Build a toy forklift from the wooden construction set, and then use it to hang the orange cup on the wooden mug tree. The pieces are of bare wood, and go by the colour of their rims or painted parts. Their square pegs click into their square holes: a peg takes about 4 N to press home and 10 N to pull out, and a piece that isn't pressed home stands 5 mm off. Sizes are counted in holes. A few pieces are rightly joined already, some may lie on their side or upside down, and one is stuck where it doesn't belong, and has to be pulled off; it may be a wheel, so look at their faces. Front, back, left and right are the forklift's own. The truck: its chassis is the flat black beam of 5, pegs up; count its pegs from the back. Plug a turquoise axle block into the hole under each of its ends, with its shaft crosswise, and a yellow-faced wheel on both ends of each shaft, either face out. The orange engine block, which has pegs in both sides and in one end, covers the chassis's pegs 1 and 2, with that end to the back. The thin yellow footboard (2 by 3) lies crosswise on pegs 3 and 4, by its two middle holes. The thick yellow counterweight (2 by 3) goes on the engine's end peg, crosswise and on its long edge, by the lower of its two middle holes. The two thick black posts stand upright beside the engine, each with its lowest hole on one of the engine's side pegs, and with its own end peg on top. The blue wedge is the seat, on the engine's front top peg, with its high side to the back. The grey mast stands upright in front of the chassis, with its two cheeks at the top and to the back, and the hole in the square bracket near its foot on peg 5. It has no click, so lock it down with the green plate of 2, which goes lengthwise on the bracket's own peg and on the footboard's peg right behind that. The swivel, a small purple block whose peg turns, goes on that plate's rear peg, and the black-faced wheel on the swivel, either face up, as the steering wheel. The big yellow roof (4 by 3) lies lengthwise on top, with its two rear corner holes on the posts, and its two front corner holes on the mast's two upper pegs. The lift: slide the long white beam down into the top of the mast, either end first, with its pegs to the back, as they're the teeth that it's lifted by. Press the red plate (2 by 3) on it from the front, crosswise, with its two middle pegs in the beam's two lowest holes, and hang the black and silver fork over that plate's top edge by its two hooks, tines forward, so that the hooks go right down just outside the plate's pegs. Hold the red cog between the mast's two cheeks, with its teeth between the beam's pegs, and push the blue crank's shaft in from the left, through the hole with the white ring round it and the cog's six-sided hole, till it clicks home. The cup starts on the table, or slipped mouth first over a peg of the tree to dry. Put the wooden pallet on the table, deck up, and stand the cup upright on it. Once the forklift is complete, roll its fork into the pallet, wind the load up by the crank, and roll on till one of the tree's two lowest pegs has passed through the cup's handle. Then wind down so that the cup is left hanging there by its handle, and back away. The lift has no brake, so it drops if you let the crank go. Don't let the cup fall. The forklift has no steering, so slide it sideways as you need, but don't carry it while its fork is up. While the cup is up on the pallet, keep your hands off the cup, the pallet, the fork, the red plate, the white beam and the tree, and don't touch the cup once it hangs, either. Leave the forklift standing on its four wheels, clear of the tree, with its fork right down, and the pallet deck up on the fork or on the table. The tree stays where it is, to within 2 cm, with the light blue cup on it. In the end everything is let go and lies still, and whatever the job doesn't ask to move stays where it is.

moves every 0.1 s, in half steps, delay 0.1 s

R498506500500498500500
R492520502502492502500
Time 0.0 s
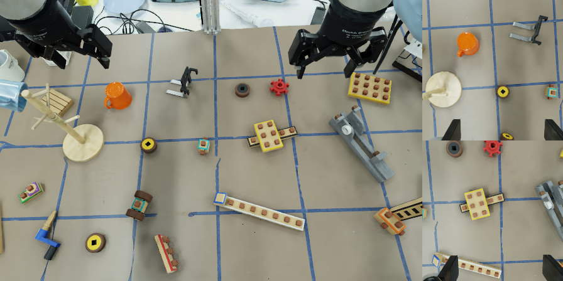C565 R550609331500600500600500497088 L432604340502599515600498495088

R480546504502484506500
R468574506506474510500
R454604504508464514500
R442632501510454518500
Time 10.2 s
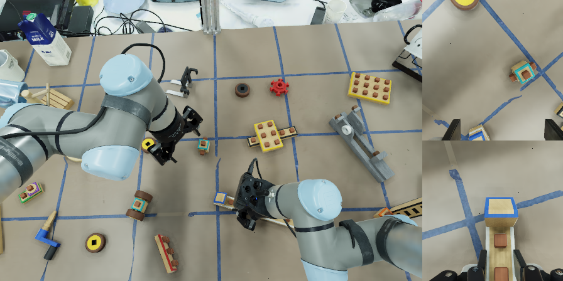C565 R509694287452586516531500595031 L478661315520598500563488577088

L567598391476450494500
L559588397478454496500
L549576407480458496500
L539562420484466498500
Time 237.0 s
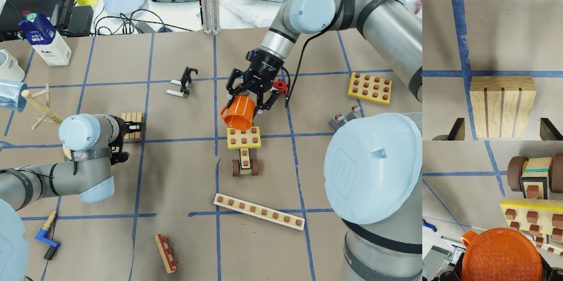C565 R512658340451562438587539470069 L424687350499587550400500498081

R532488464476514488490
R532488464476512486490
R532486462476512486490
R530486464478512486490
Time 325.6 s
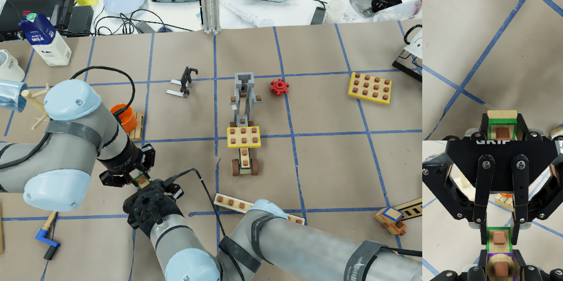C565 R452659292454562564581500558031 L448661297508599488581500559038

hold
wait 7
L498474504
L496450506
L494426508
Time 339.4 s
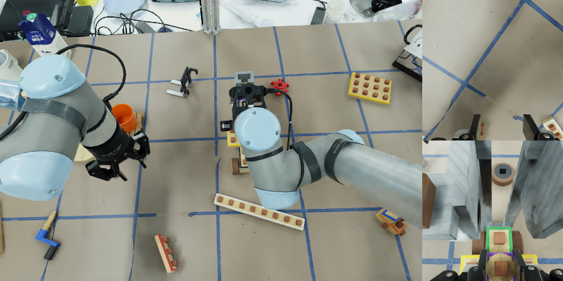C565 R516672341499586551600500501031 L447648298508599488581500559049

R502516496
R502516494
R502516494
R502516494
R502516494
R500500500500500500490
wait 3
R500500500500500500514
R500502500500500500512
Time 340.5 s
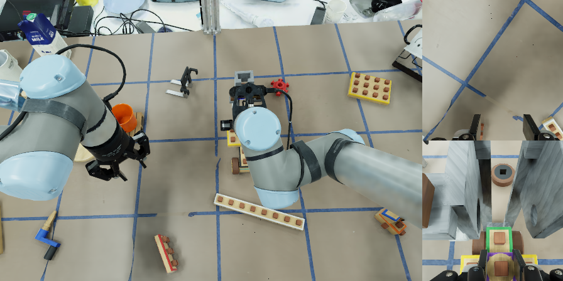C565 R516672342499586551600500501031 L447648298508599488581500559049

R500502500500500500512
R500502500500500500512
R500502500500500500512
hold
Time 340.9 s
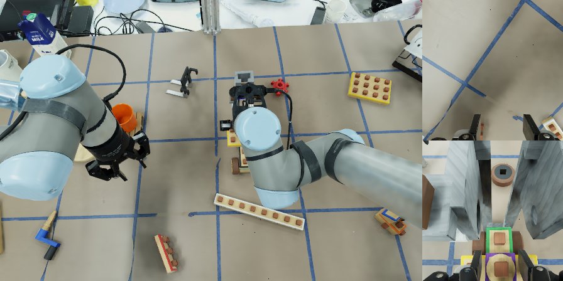C565 R516672342499586551600500501043 L447648298508599488581500559049

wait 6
R500474484
R502448470
R502448470
R502454476
R500472486
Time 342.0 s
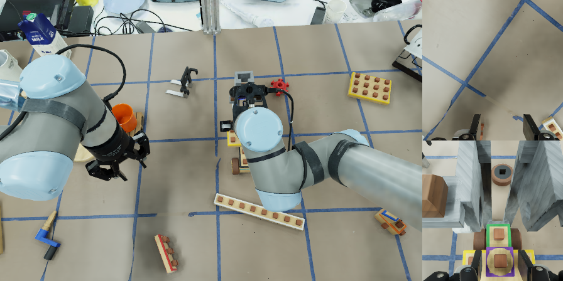C565 R516668339499586551600500501042 L447648298508599488581500559049

R500484492
R500490496
R500494498
R500494500
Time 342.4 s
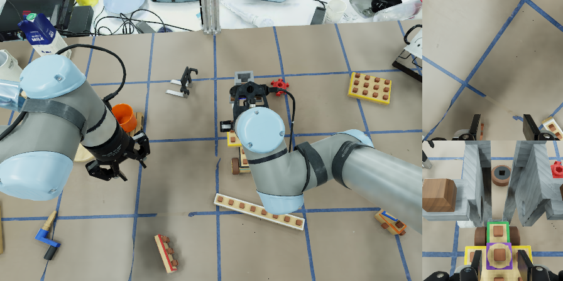C565 R516666338499586551600500501042 L447648298508599488581500559049

hold
hold
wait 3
R500460486
R502420470
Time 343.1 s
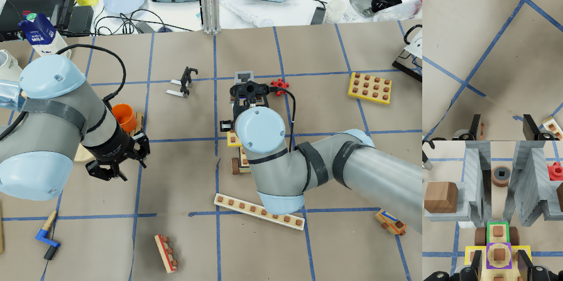C565 R516665338499586551600500501042 L447648298508599488581500559049

R502382454
R501356444
R502384454500500500527
R502418466500500500527
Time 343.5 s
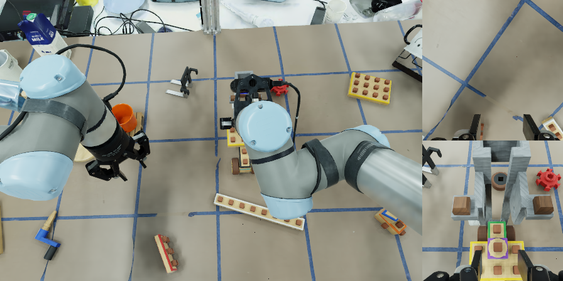C565 R516653333499586551600500501042 L447648298508599488581500559049

R502454480500500500527
R500476490500500500527
R500490496500500500519
R500496498
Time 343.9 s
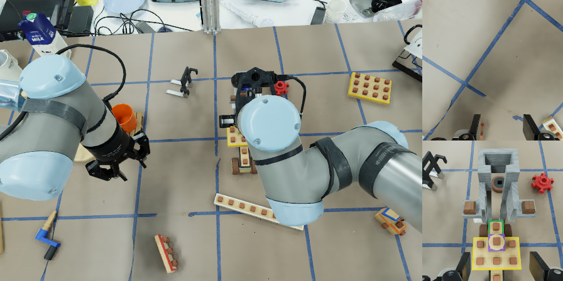C565 R516645330499586551600500501068 L447648298508599488581500559049

hold
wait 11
R506496502498504502500
R520488508494512506500
R544474514486524512500
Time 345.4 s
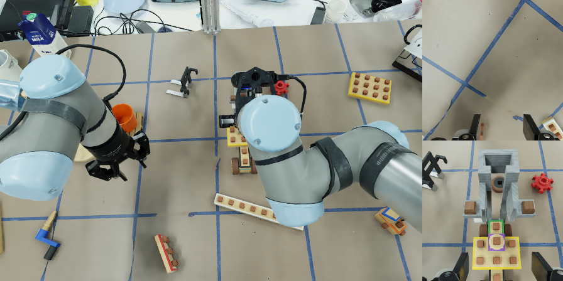C565 R516645330499586551600500501069 L447648298508599488581500559049

R570454521480538520500
R594436521472554526500
R616420515466566532500
R628406505462576536500
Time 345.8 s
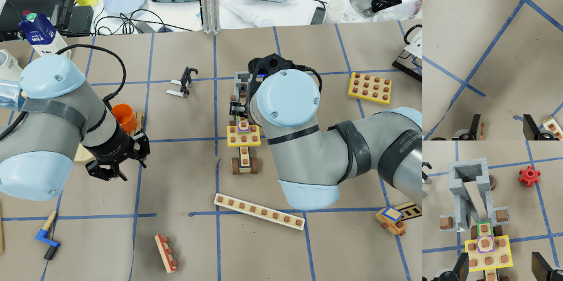C565 R524641332500590544599507487069 L447648298508599488581500559049

R634396493462580538500
R630392479462582538500
R616394469466576536500
R596406465472566530500
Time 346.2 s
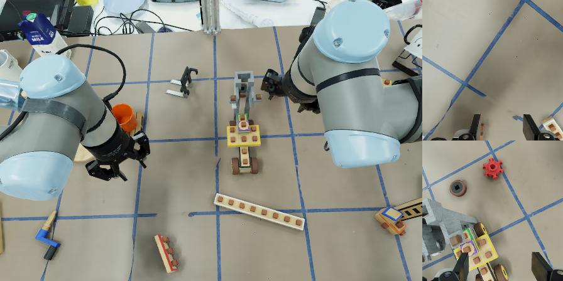C565 R539630332497596529587516454069 L447648298508599488581500559049

R570426469478552524500
R546450478486534516500
R526468486492520510500
R514482494496510504500
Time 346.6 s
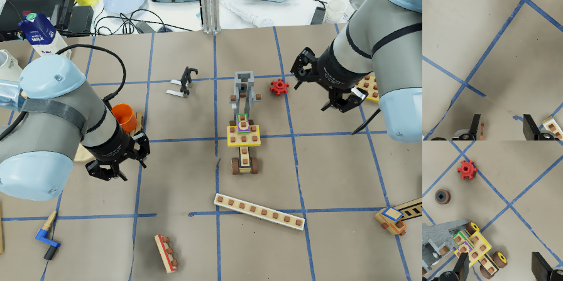C565 R549621329493598520572519434069 L447648298508599488581500559049

R506488496
R502492498
R500494500
hold
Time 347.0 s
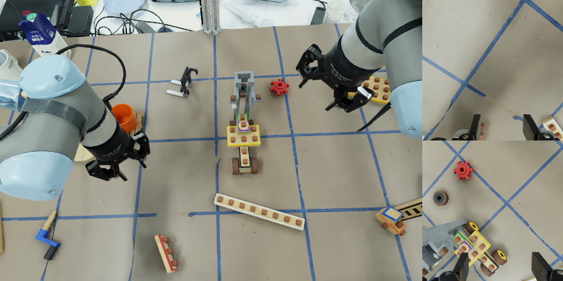C565 R550620328492598519570519431069 L447648298508599488581500559049

hold
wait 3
R496506510500502502500
R486520538496510508500
R473544578492522514500
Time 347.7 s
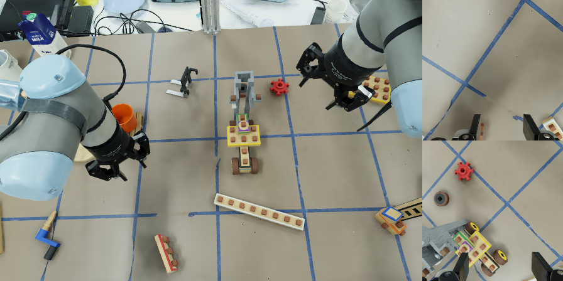C565 R550619328492598520570520431069 L447648298508599488581500559049

R455574624486536522500
R438610667480550530500
R422650697474562536500
R436628659478552528500
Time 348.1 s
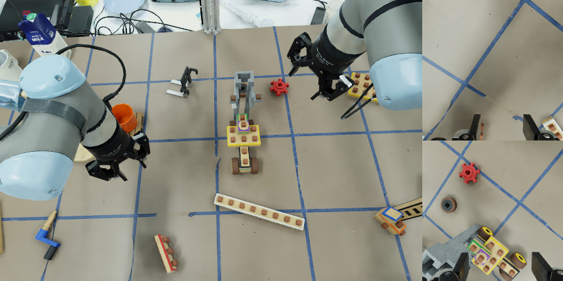C565 R545627341486598516558521422069 L447648298508599488581500559049

R426658669472556530500
R420688669468560530500
R435656633474548524500
R429684635470554526500
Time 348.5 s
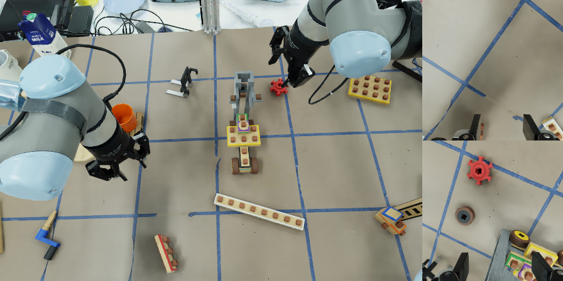C565 R536645362477597510535518408069 L447648298508599488581500559049

R427700625468554526500
R425712619466556526500
R431704601468550522500
R447666575474540518500
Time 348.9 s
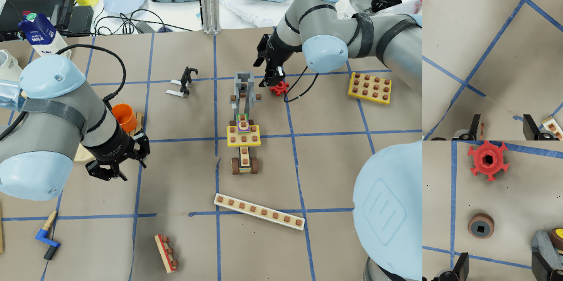C565 R528667378468595505512509401069 L447648298508599488581500559049

R464614546482526512500
R478570524490516506500
R488538512494508504500
R494520504
